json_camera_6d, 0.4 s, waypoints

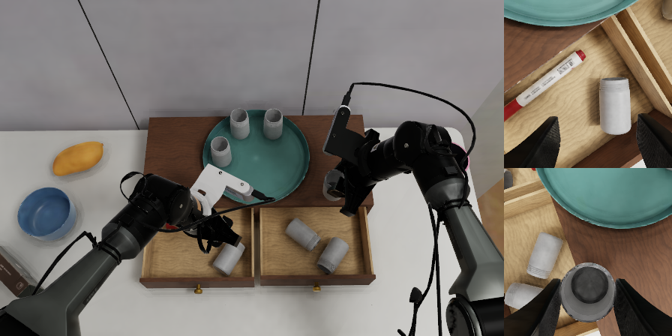R 159 24 848, -37 27 89, 36 -84 40, 39. L -75 110 864, 24 30 92, 84 42 -36, 54. Camera 969, -2 -43 -90
{"right": {"position": [0.159, 0.024, 0.848], "rotation": [-0.857, -0.466, -0.219, 0.356, -0.844, 0.402], "gripper": 0.039}, "left": {"position": [-0.075, 0.110, 0.864], "rotation": [0.491, -0.858, 0.151, 0.837, 0.417, -0.355], "gripper": 0.054}}

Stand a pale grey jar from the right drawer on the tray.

{"right": {"position": [0.017, -0.059, 0.877], "rotation": [-0.546, -0.825, -0.141, 0.783, -0.563, 0.263], "gripper": 0.026}, "left": {"position": [-0.069, 0.155, 0.872], "rotation": [0.492, -0.841, 0.226, 0.838, 0.386, -0.386], "gripper": 0.055}}
